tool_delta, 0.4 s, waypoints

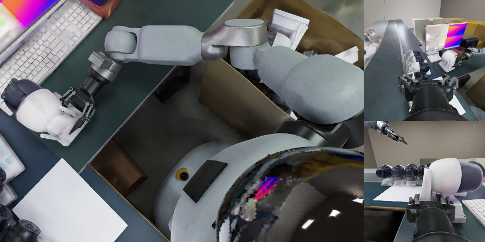R -347 940 159, -61 22 -76, -78 0 63, 58. L -425 694 -212, -38 57 73, 89 0 46, 102. Camera 1047, 0 98 18, 100 0 0

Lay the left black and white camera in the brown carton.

R506452417498489504477
